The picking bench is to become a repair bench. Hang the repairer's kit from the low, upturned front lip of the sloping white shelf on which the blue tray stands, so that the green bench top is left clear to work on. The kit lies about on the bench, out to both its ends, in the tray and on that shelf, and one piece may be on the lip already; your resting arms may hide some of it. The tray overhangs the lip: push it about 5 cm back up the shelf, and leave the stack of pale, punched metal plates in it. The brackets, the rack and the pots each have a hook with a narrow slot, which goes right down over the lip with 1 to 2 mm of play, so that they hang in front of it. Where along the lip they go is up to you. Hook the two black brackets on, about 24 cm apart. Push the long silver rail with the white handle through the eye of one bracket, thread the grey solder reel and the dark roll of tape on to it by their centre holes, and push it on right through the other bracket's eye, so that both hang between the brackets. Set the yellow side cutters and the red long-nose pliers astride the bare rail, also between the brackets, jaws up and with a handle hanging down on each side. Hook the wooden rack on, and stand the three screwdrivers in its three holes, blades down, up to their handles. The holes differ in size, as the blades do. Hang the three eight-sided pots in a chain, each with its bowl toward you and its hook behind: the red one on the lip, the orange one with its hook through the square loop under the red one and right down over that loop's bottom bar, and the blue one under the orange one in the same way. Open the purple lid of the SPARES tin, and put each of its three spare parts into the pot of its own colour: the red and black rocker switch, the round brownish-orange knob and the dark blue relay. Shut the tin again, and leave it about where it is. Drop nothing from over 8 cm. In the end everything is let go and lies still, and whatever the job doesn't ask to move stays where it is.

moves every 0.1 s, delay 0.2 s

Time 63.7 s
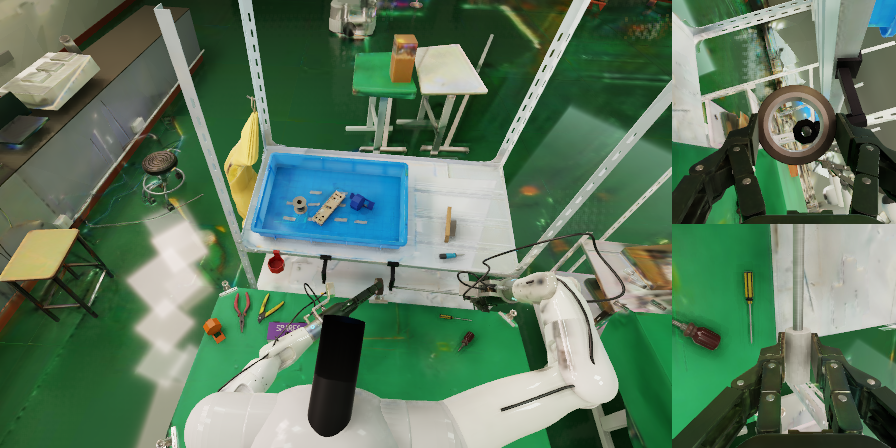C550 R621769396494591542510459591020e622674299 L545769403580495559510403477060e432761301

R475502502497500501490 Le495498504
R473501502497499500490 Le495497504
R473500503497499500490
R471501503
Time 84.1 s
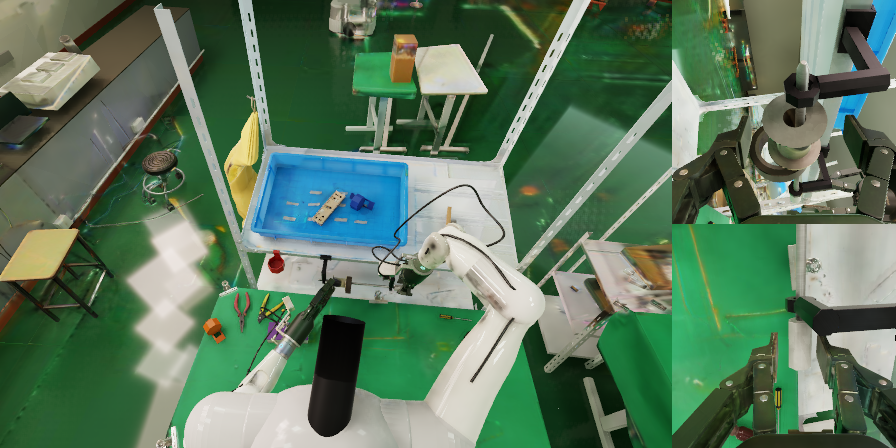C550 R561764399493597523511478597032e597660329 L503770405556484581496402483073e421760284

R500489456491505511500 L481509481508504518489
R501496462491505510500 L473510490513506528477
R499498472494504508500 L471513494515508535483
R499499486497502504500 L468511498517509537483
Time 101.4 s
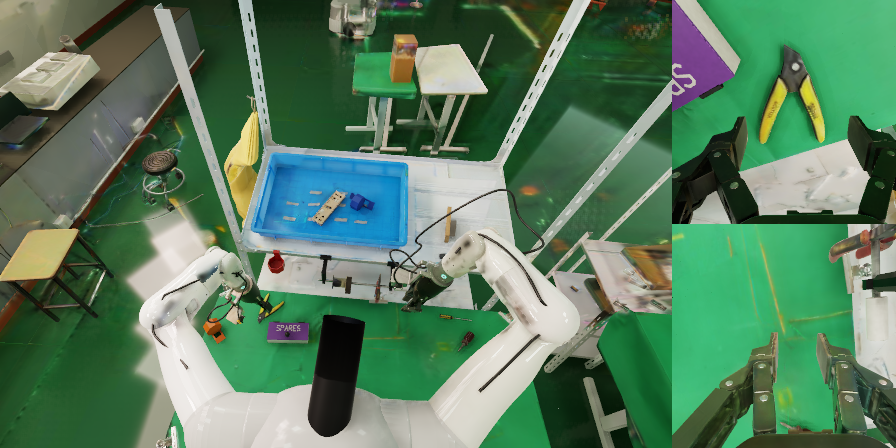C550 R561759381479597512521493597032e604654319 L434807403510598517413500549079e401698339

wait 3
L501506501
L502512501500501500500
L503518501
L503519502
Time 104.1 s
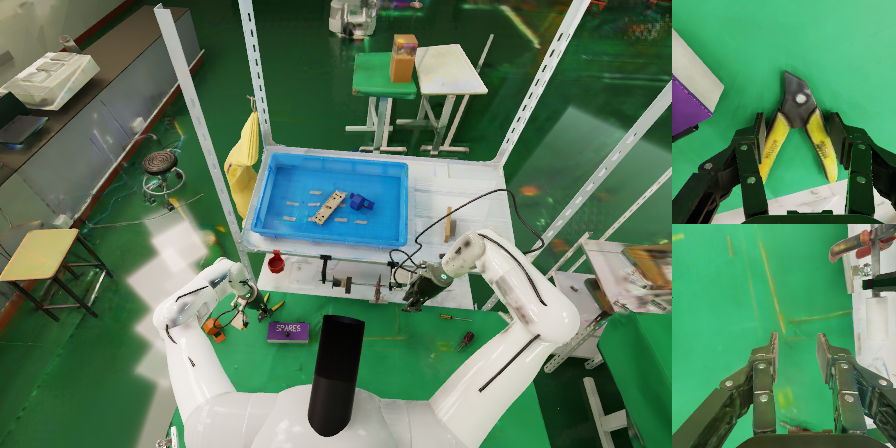C550 R561759381479597512521493597032e604654319 L435822404509598517413499550052e405705340

L501495499
L501489498
L503478495499499499490
L505470492498497498490
L517462486496492493490
L527459481494488489490
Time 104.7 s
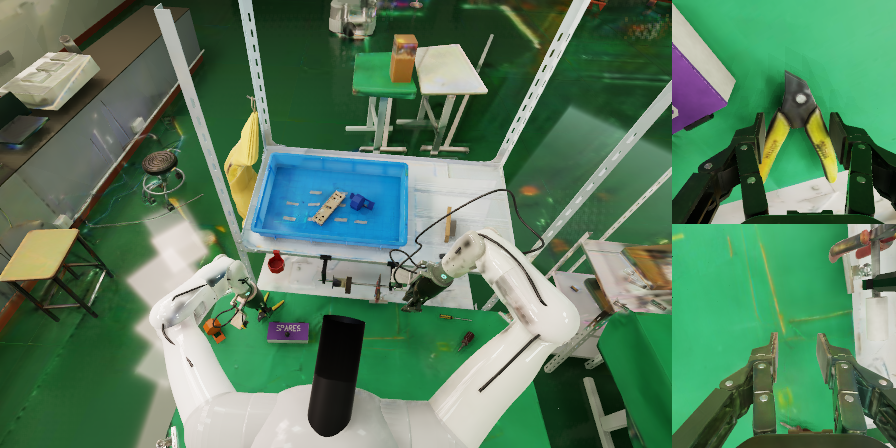C550 R561759381479597512521493597032e604654319 L436815402510598515413501548052e403702340

L537457476491484487490
L542456473490482485490
L545455472489483485490
L543455471488484485490
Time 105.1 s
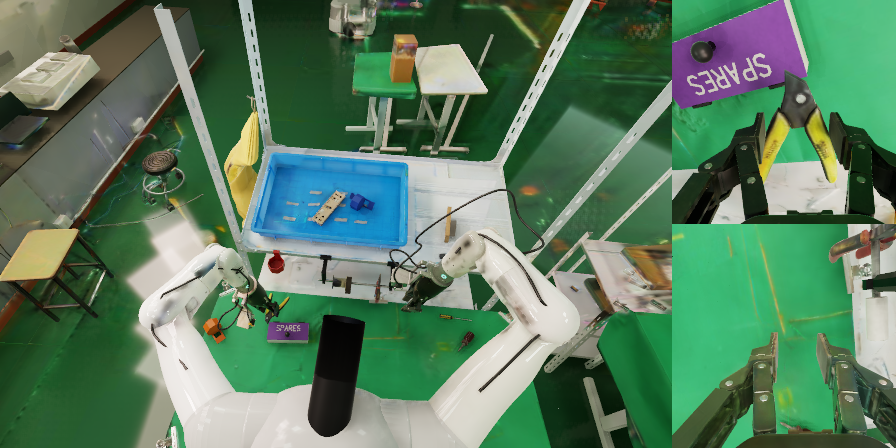C550 R561759381479597512521493597032e604654319 L450798391524597507406522526052e401695339

L545455472488485485490
L544455473488486486490
L545455482489485486490e497483497
L547455490489484485490e496484496
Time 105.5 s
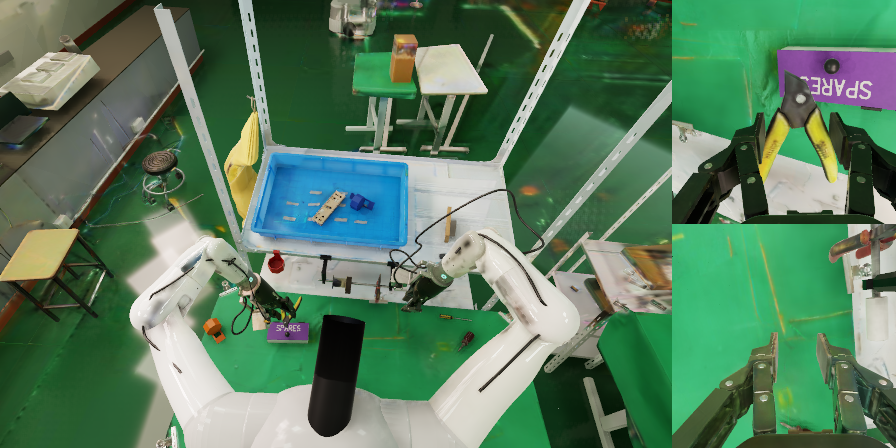C550 R561759381479597512521493597032e604654319 L467781379543590497410543497052e399691338

L549455502490482484490
L550455510490480484490
L551454514489480483490
L551454514488481481490
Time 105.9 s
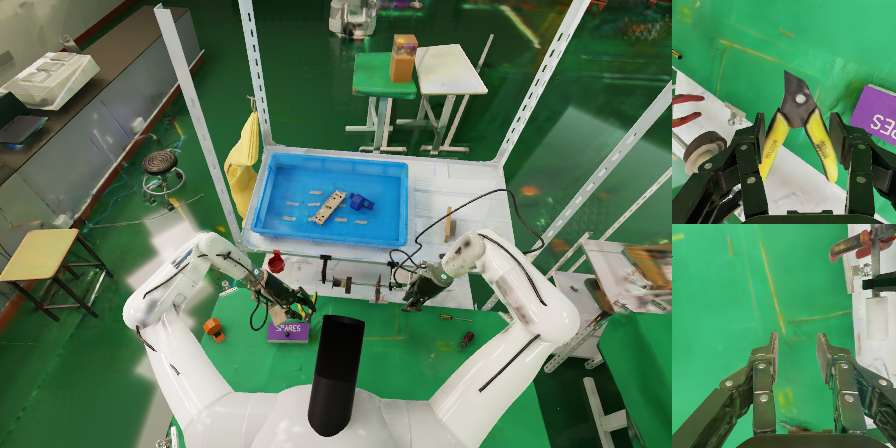C550 R561759381479597512521493597032e604654319 L486764377562579497426557465052e398687337

L551458515486481480490
L549462516484481481490
L546476522480479481490
L544488527478478481490
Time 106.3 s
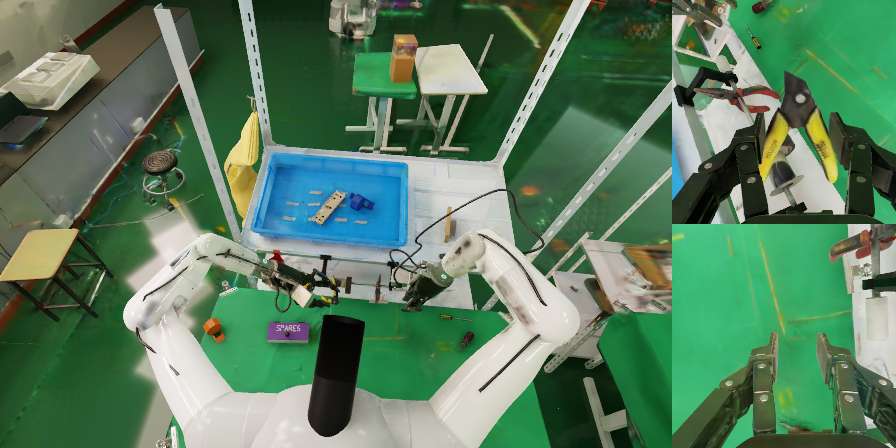C550 R561759381479597512521493597032e604654319 L507748382580560503457561433051e398691337

L540503531475477483490
L539509533473476483490
L535511532474478484490
L533510530475480484490
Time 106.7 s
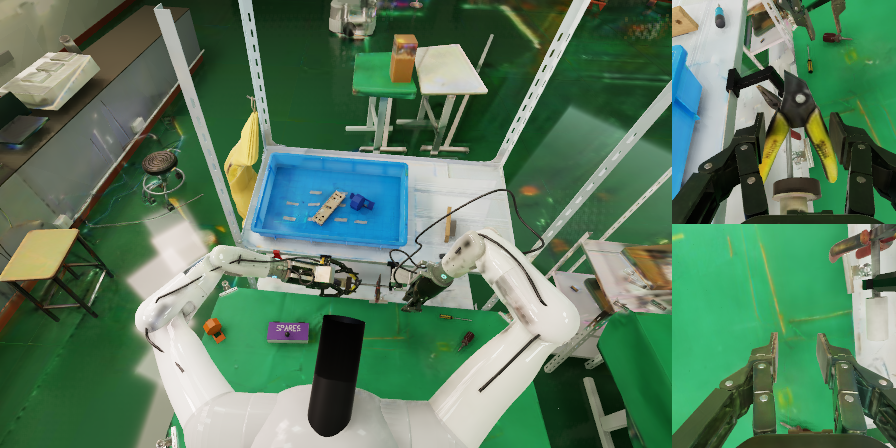C550 R561759381479597512521493597032e604654319 L525747394590542515498536407051e401700338

L525506522482486488490
L516505514488491492490
L508500508494495496490
L503500503
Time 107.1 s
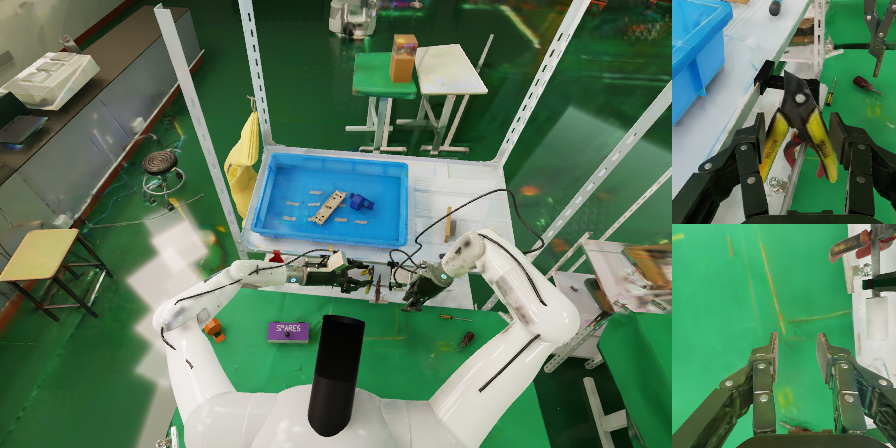C550 R561759381479597512521493597032e604654319 L535750403592532524523507403051e405707340

L501498500
L501497500
L501498500
L501498500
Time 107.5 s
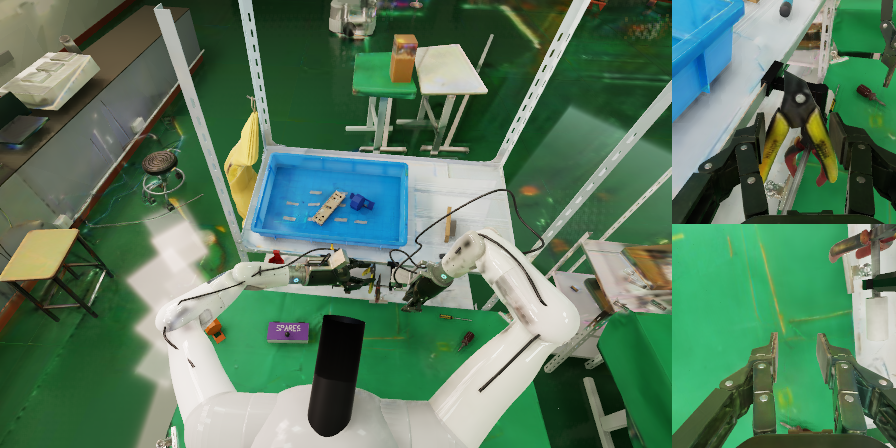C550 R561759381479597512521493597032e604654319 L536751404591532525525505403051e406708340

L501498499
L501498499
L501498500
hold
hold
L501498500
L501498500
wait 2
L500502500
L500505500501499499490
L499514500
L498520500500499498490
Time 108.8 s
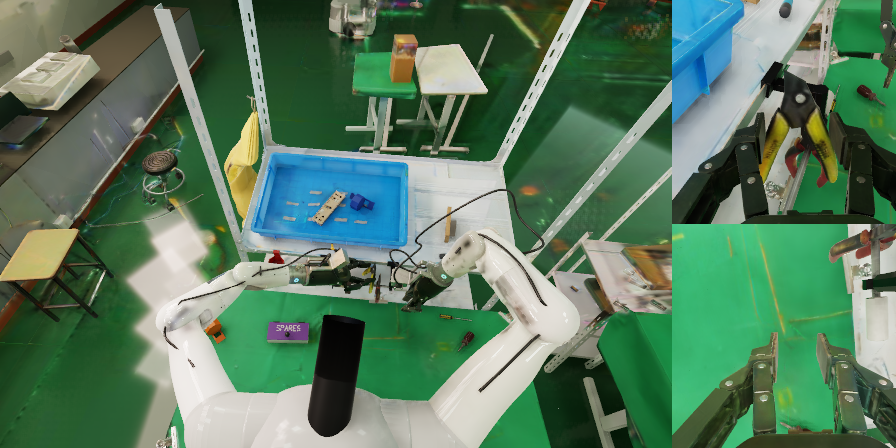C550 R561759381479597512521493597032e604654319 L536752404592531525525506403051e406710340

L497523501
L498521499
L498516499
L499512499
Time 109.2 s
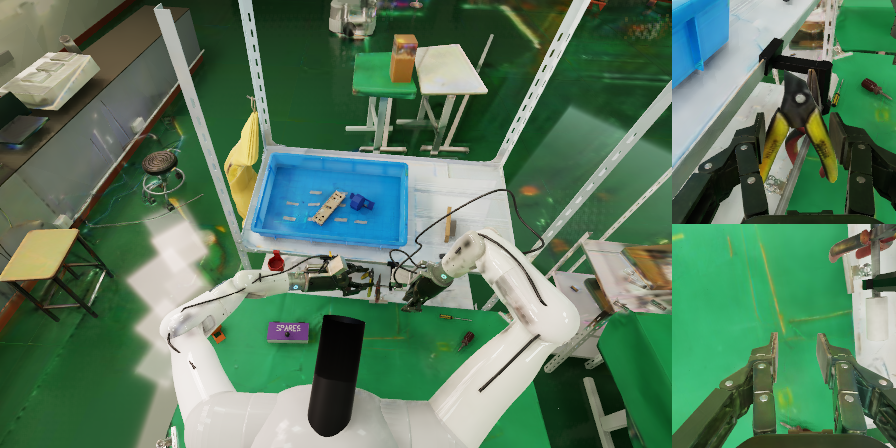C550 R561759381479597512521493597032e604654319 L535760404592530526526506404051e407717338

L499510500
L499508500
L500507500
L501504499
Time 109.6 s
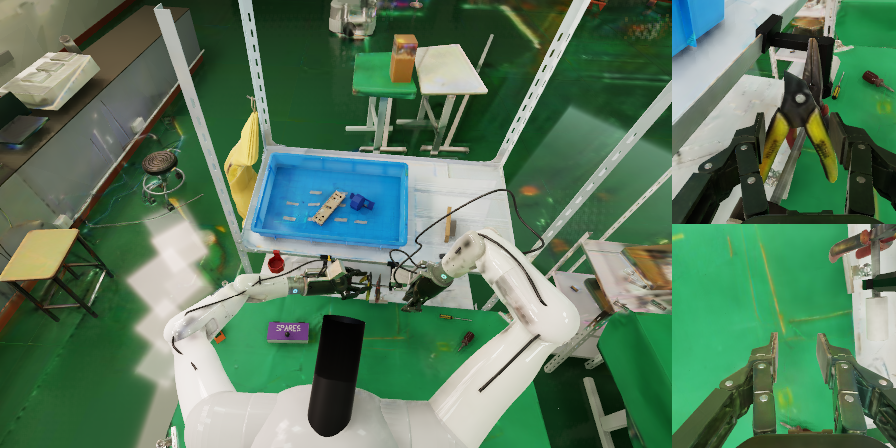C550 R561759381479597512521493597032e604654319 L534765404592530526526506404051e408720337

L500504500
L499505500
L499505500
L500503499
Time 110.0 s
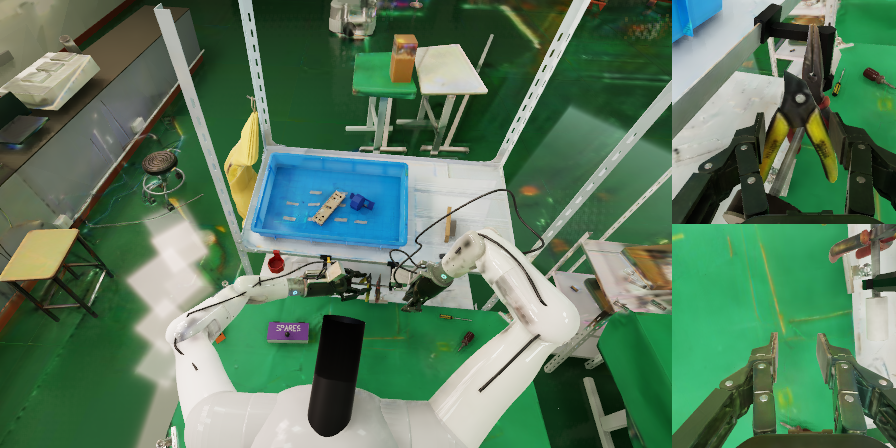C550 R561759381479597512521493597032e604654319 L534768404592530526526506404051e409722336

L501501500
hold
hold
hold
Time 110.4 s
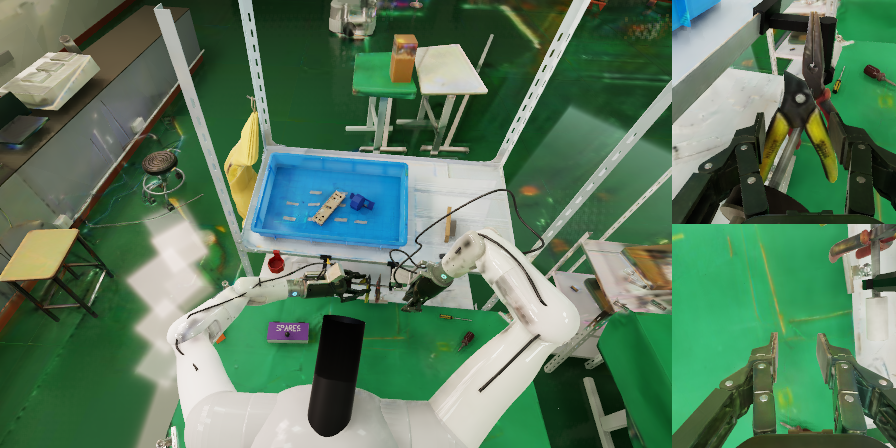C550 R561759381479597512521493597032e604654319 L534769404592530526526506404051e409723336

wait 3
R505497506501506499505 L500500500500499500514
R510493512501512498505 L500500500500499500506
R520485524503522497507 L499501499500500500511
R528479533505531497500 L498503500500500501505
